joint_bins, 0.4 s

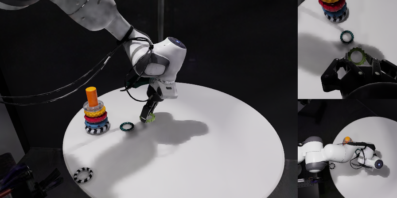R joints 4 47 -8 -90 31 126 46, 664 38 63, -11 33 -94, 93 37 3, 66. Camera 184 -485 537, 60 64 -48, 72 -69 -1

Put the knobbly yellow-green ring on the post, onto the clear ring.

146 73 128 85 119 122 152 135
